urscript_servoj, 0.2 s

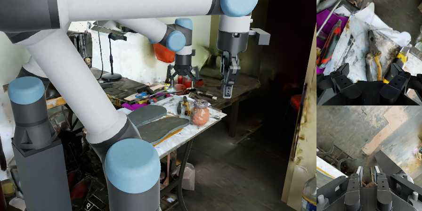R joints -204 -116 117 -88 -90 19, 322 -304 304, -3 1 -100, -68 -73 1, 26. L joints -204 -60 90 -120 -90 -59, 647 163 106, 0 0 -100, 57 -82 1, 85. Camera -329 -755 596, 61 68 -40, 74 -67 0
servoj([-3.5635, -2.0310, 2.0361, -1.5374, -1.5752, 0.3258]) # right
rq_move(177) # right
servoj([-3.5607, -1.0559, 1.5765, -2.0935, -1.5723, -1.0240]) # left
rq_move(0) # left

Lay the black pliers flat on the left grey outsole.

rq_move(176) # right
servoj([-3.5727, -0.9934, 1.5932, -2.1728, -1.5720, -1.0823]) # left
